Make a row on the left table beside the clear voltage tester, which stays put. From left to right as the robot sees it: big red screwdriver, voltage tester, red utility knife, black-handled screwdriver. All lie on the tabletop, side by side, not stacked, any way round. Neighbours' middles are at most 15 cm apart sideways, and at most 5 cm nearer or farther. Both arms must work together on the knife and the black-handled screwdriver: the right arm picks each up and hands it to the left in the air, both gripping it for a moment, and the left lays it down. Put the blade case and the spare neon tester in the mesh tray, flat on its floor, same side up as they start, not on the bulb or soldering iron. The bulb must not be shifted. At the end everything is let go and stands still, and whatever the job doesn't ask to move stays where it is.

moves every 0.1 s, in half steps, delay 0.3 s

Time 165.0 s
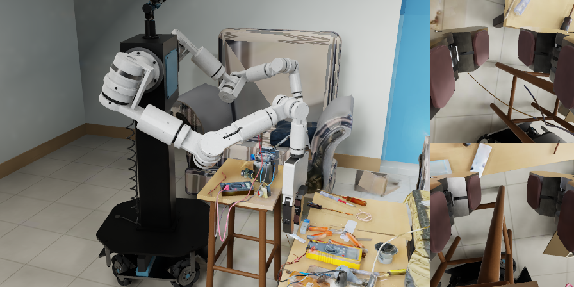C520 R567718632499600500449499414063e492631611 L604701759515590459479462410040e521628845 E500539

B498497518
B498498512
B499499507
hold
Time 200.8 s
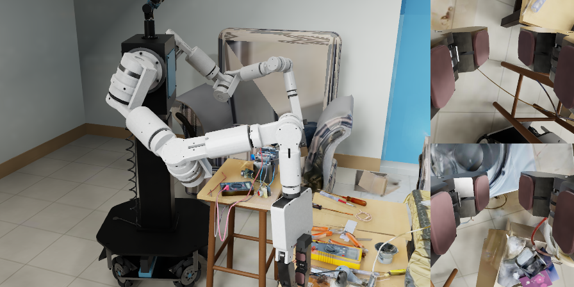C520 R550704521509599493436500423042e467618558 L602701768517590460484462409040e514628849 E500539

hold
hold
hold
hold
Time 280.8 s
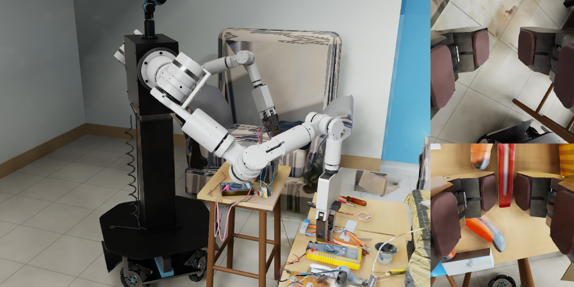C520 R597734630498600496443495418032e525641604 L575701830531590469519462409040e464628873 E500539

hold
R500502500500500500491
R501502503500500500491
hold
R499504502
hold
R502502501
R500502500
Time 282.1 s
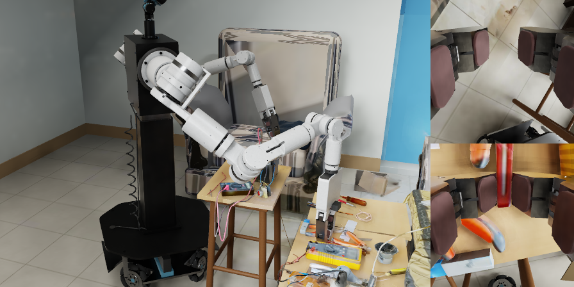C520 R597735630498600495443495418017e525641605 L575701830531590469519462409040e464628873 E500539

hold
hold
R500504500
hold
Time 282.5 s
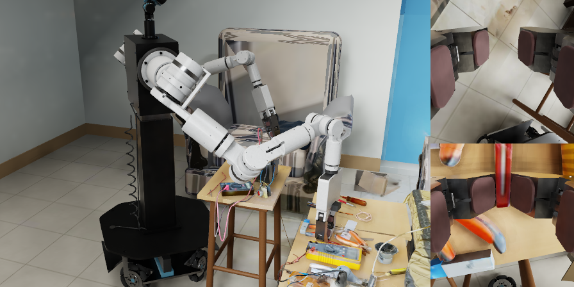C520 R597735630498600495443495418015e525641605 L575701830531590469519462409040e464628873 E500539

hold
hold
hold
hold
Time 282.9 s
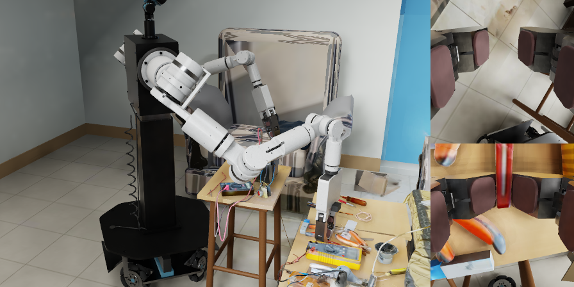C520 R597735630498600495443495418015e525641605 L575701830531590469519462409040e464628873 E500539

hold
R500498500
R500496500
R500496500
R500494500
R500492500
R503490499
R503486499
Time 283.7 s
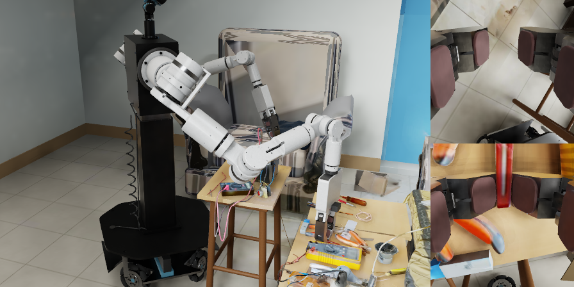C520 R596735630497600495443494418015e525641605 L575701830531590469519462409040e464628873 E500539

R503482499
R503480499
R503482499
R503482499
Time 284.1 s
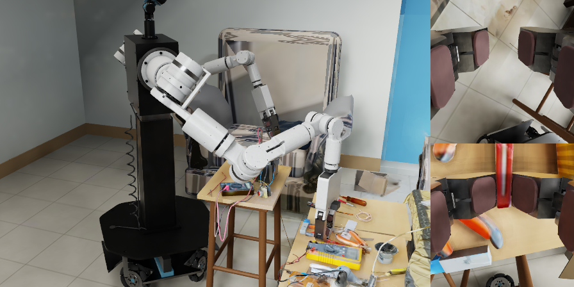C520 R596733630497600495443494418015e526640605 L575701830531590469519462409040e464628873 E500539

R502488501
R502492501
hold
hold
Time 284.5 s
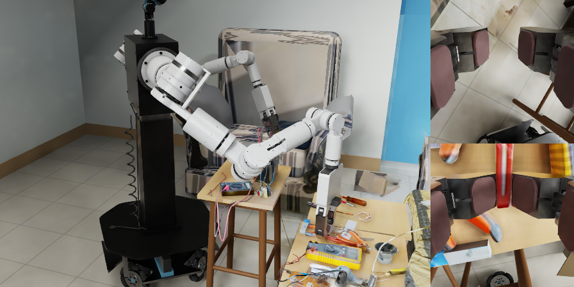C520 R596729630497600495443494418015e527639605 L575701830531590469519462409040e464628873 E500539

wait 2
R500486500501500498500
R502472501499500496500
R505458504497498491500
R508448509497494491500
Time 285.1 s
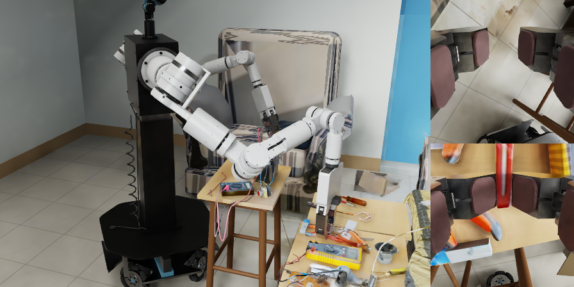C520 R597727630497600495443494418015e527639604 L575701830531590469519462409040e464628873 E500539

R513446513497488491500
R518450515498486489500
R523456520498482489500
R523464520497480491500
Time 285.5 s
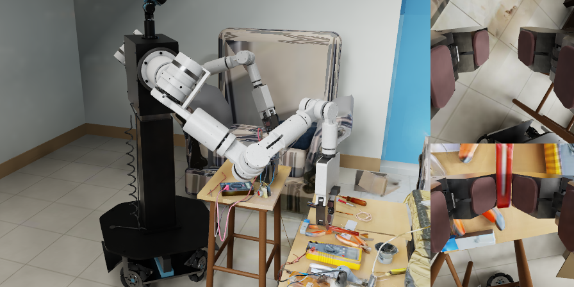C520 R598717631504600493446496416015e527638603 L575701830531590469519462409040e464628873 E500539

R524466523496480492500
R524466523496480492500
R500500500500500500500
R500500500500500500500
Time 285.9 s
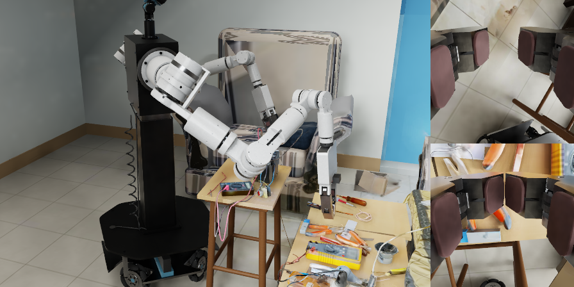C520 R603709636512599492458498409015e528637603 L575701830531590469519462409040e464628873 E500539

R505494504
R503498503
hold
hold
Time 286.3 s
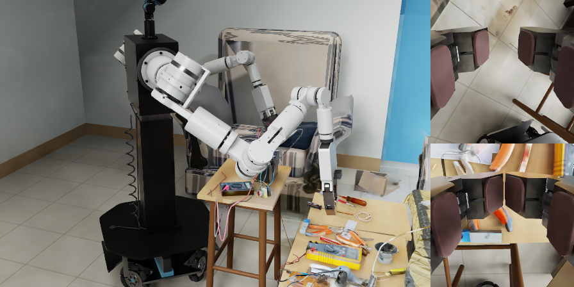C520 R604707637514599492462498408015e529636604 L575701830531590469519462409040e464628873 E500539

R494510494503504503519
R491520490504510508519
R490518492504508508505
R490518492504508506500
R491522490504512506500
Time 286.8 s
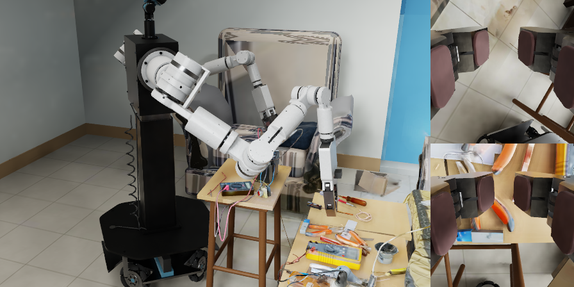C520 R603709636511599493459498409035e529636603 L575701830531590469519462409040e464628873 E500539

R491520490504510506506
R491520490504508508500
R491522490504510508500
R491520490504510506500
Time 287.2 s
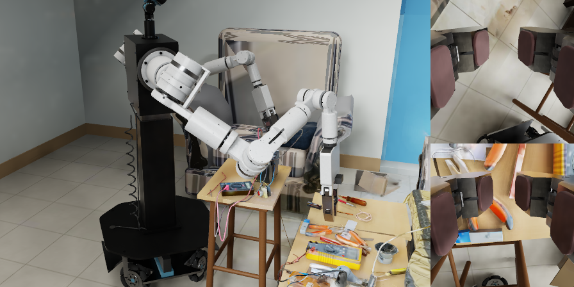C520 R602712635507600496453500412035e529636603 L575701830531590469519462409040e464628873 E500539

R494518494504506506500
R496520494503504505500
R497518495501504503500
R497516497501504503506
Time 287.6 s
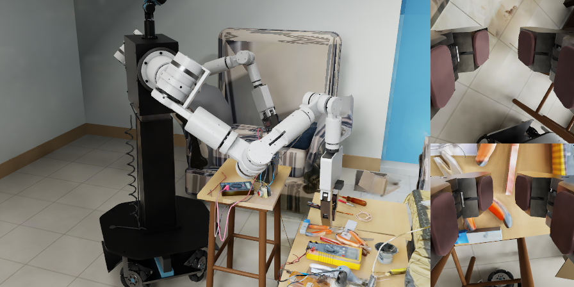C520 R600716633502600498448500415029e529636603 L575701830531590469519462409040e464628873 E500539

R497514497501504503500
R499512497
R501512498502500501507
R500512500
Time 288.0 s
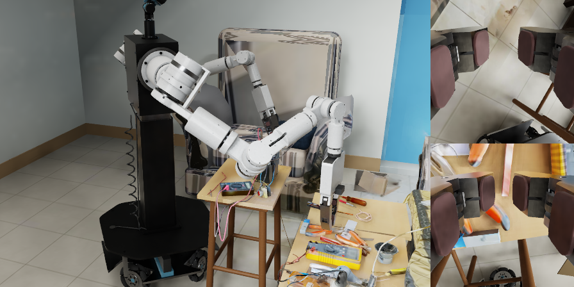C520 R600719632500600499446500416028e528636603 L575701830531590469519462409040e464628873 E500539

R500512500
R500510500500502500507
R501508498
R501508498
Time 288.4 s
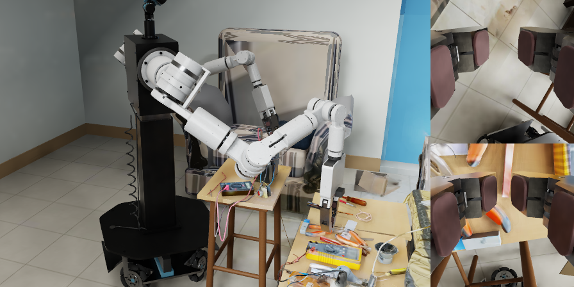C520 R600721632500600500445500416035e528637602 L575701830531590469519462409040e464628873 E500539

R500506500500500500508
R500506500
R500506500
R501506498500500500506
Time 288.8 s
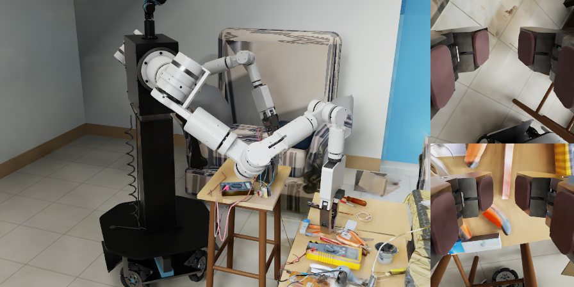C520 R600723632500600501445500417034e527637602 L575701830531590469519462409040e464628873 E500539

R501506498
R500506500e501506509
R500506500499500502505e501506511
R499506502
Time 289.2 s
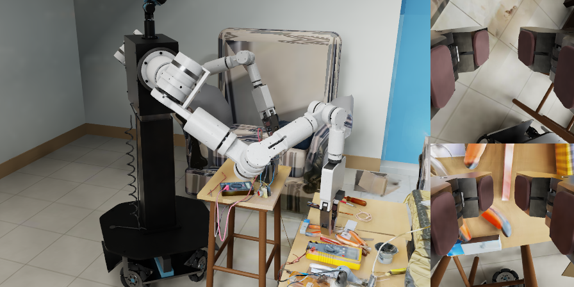C520 R600724632500600501445501417025e527638603 L575701830531590469519462409040e464628873 E500539

R500506500
R500506500
R500506500
R500506500
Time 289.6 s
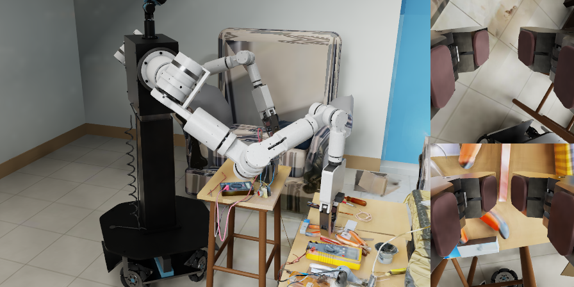C520 R600725631499600500444500417034e527638604 L575701830531590469519462409040e464628873 E500539

R500504500
hold
hold
hold
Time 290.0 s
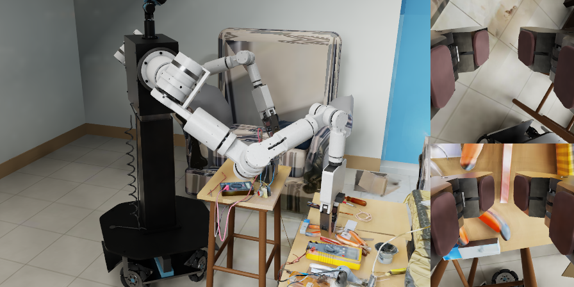C520 R600726631499600500444500417035e527638604 L575701830531590469519462409040e464628873 E500539

R500500500500500500505
R500500500
hold
R500502500500500500507
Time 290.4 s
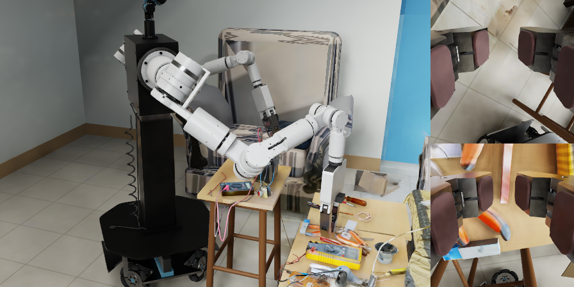C520 R600726631499600500444500417030e527638604 L575701830531590469519462409040e464628873 E500539

hold
hold
R500500500500500500508
hold
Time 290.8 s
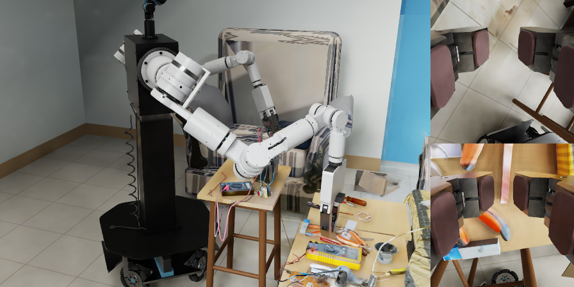C520 R600726631499600500444500417026e527638604 L575701830531590469519462409040e464628873 E500539

hold
R502500501501500498507
hold
hold
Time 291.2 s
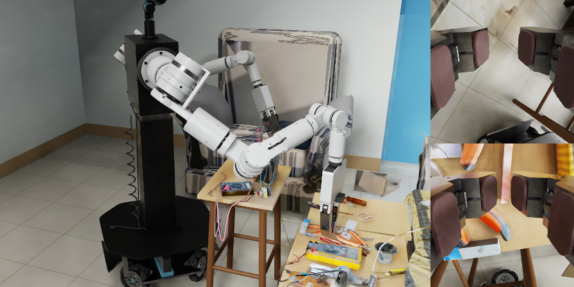C520 R600726631499600501444500417035e527638604 L575701830531590469519462409040e464628873 E500539

R500500500500500500506
hold
hold
R500502500500500500505
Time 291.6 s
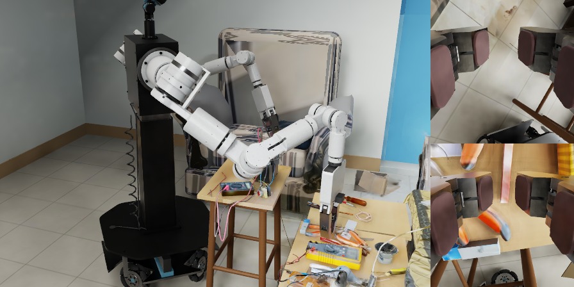C520 R600726631499600500445500417035e527639604 L575701830531590469519462409040e464628873 E500539

hold
hold
hold
hold
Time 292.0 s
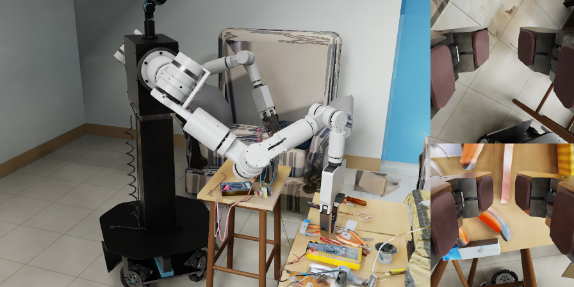C520 R600726631500600501445500417026e527639604 L575701830531590469519462409040e464628873 E500539

hold
hold
hold
hold
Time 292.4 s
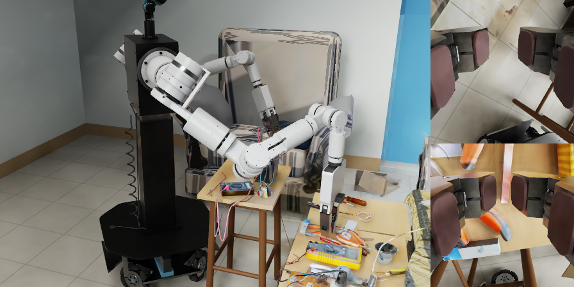C520 R600726631500600501445500417034e527639604 L575701830531590469519462409040e464628873 E500539

hold
R500500500500500500505
hold
hold
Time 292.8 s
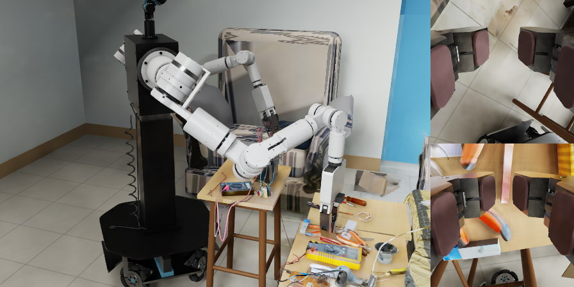C520 R600726631500600501445500417035e527639604 L575701830531590469519462409040e464628873 E500539

R500500500500500500507
hold
hold
R500500500500500500508
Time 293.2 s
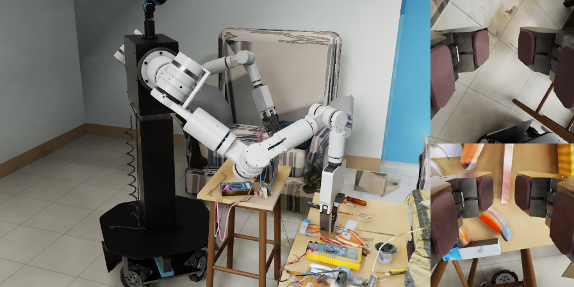C520 R600726631500600501445500417031e527639604 L575701830531590469519462409040e464628873 E500539

hold
hold
R500502500500500500506
hold
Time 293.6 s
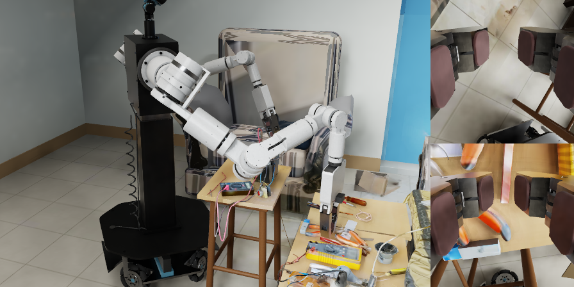C520 R600726631500600501445500417026e527639604 L575701830531590469519462409040e464628873 E500539

hold
R500500500500500500506
hold
hold
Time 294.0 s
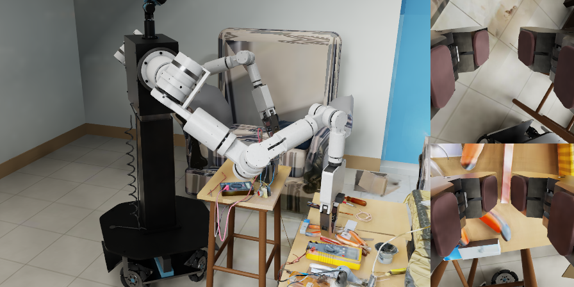C520 R600726631500600501445500417034e527639604 L575701830531590469519462409040e464628873 E500539

R501500498500500500505
hold
hold
hold
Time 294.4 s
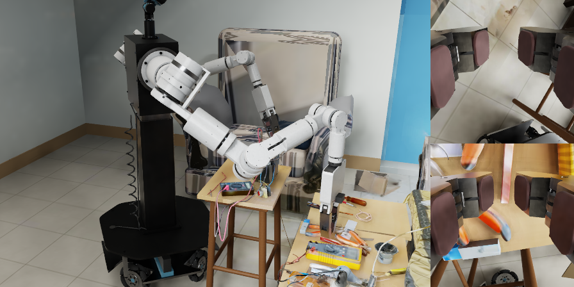C520 R600726631500600501445500417035e527639604 L575701830531590469519462409040e464628873 E500539

hold
hold
hold
hold
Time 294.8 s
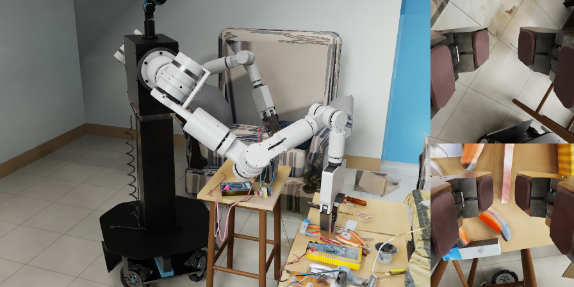C520 R600726631500600501445500417028e527639604 L575701830531590469519462409040e464628873 E500539

hold
hold
R500502500500500500506
hold
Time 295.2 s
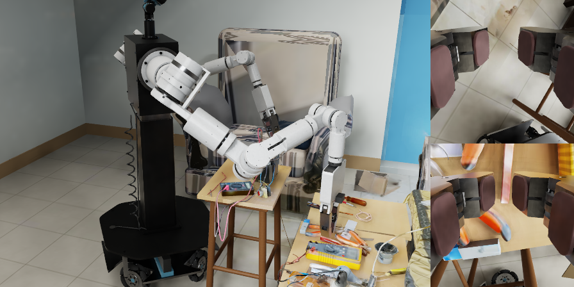C520 R600726631500600501445500417029e527639604 L575701830531590469519462409040e464628873 E500539

hold
R500500500500500500508
hold
hold
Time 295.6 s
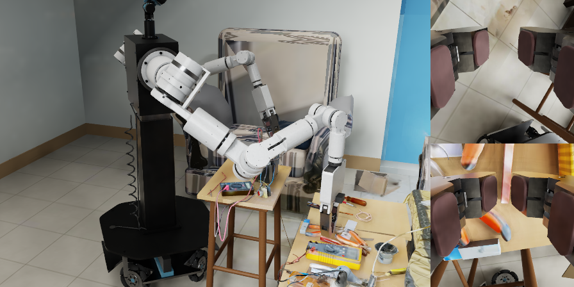C520 R600726631500600501445500417035e527639604 L575701830531590469519462409040e464628873 E500539

R500500500500500500507
R500500500
hold
R500502500500500500506
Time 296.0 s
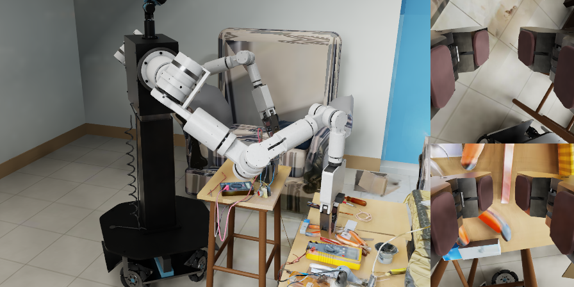C520 R600726631500600501445500417035e527639604 L575701830531590469519462409040e464628873 E500539

hold
hold
hold
hold
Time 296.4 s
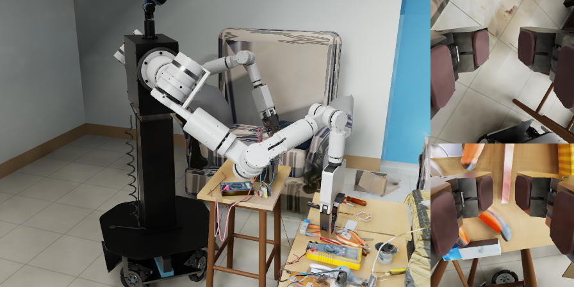C520 R600726631500600501445500417028e527639604 L575701830531590469519462409040e464628873 E500539

hold
hold
R499500502500500500507
hold
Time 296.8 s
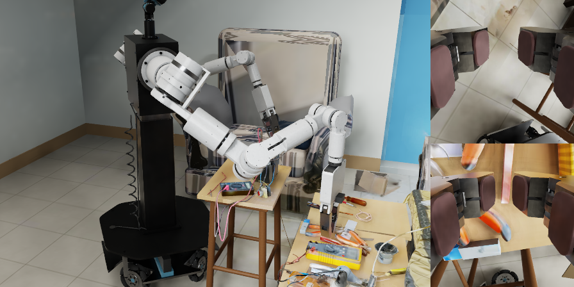C520 R600726631500600501445500417028e527639604 L575701830531590469519462409040e464628873 E500539

hold
R500500500500500500507
hold
hold
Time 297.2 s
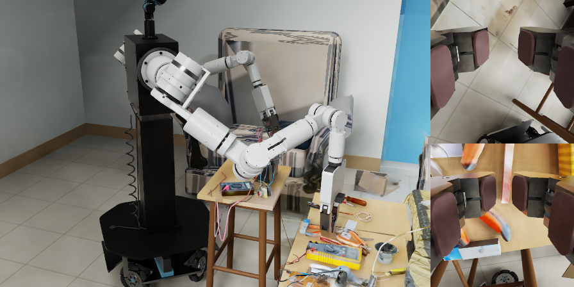C520 R600726631500600501445500417036e527639604 L575701830531590469519462409040e464628873 E500539

R500500500500500500507
hold
hold
R500502500500500500507
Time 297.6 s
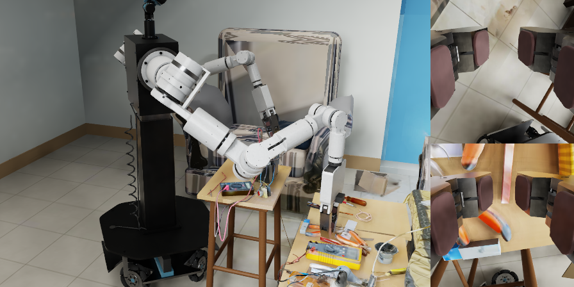C520 R600726631500600501445500417033e527639604 L575701830531590469519462409040e464628873 E500539

hold
hold
R500500500500500500507
hold
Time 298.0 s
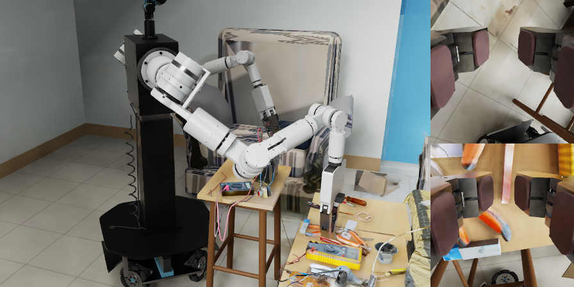C520 R600726631500600501445500417025e527639604 L575701830531590469519462409040e464628873 E500539

hold
R501500498500500500505
hold
hold
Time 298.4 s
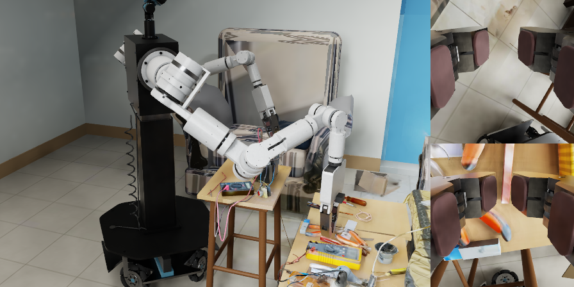C520 R600726631500600501445500417034e527639604 L575701830531590469519462409040e464628873 E500539

hold
hold
hold
hold
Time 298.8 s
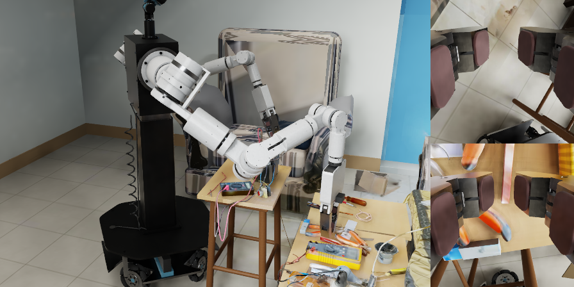C520 R600726631500600501445500417035e527639604 L575701830531590469519462409040e464628873 E500539

R500500500498500499506
hold
hold
R500500500500500500507
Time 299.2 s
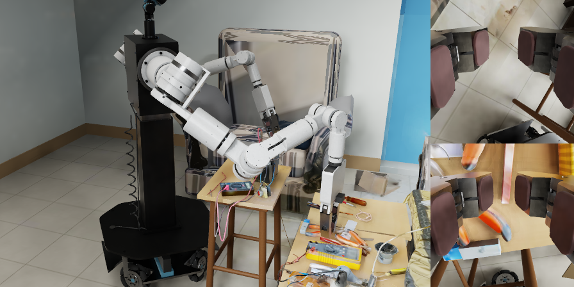C520 R600726631500600500445500417031e527639604 L575701830531590469519462409040e464628873 E500539

hold
hold
R500502500500500500507
hold
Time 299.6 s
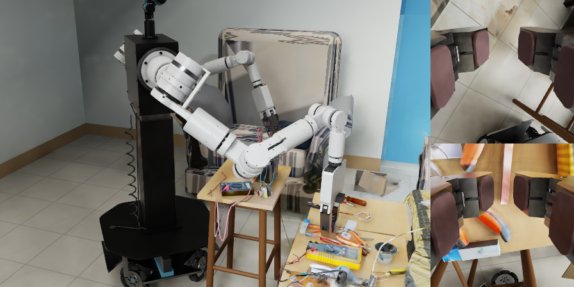C520 R600726631500600500444500417026e527639604 L575701830531590469519462409040e464628873 E500539

hold
R500500500500500500508
hold
hold
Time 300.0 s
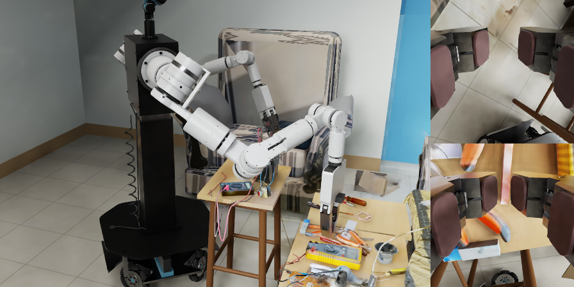C520 R600726631500600500444500417035e527639604 L575701830531590469519462409040e464628873 E500539

R500502500500500500506
hold
hold
R500502500500500500508
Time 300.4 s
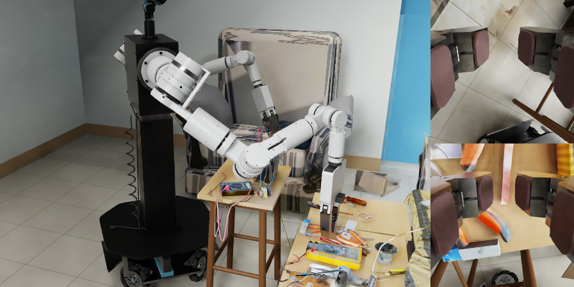C520 R600726631500600500444500417035e527639604 L575701830531590469519462409040e464628873 E500539

R498504499
R498506499
R498506499500502500506
R500506500
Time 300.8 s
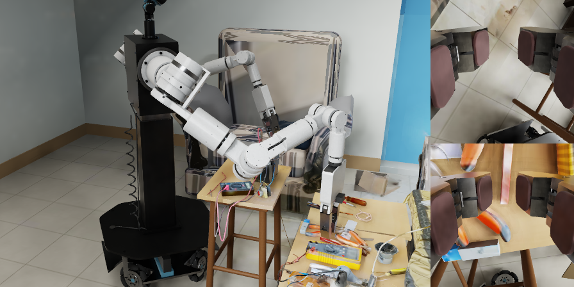C520 R600726631500600500445500417031e527639604 L575701830531590469519462409040e464628873 E500539

R501506498
R499504497
R499506497499502502506
R500506500
